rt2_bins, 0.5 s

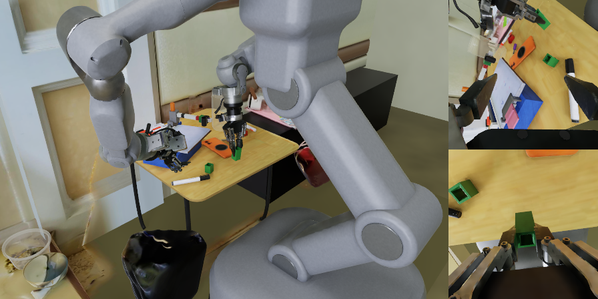R 226 -21 66, -17 6 -98, -8 -100 -4, 24. L 268 175 140, 21 -88 -43, -57 24 -78, 88. Camera -568 827 713, 62 -62 -48, -70 -71 0

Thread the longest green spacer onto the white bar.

0 152 114 146 150 63 144 255 128 128 128 128 128 128 0
